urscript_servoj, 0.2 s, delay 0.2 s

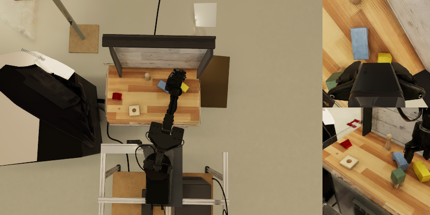R joints -12 20 15 2 55 -69, 330 -71 63, 1 0 -100, 82 -57 1, 50. Camera 98 -7 1287, 11 0 -99, 2 -100 0
servoj([-0.2116, 0.3452, 0.2626, 0.0339, 0.9597, -1.1977])
rq_move(7)

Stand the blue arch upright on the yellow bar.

servoj([-0.0936, 0.3029, 0.3142, 0.0311, 0.9394, -1.1294])
rq_move(1)
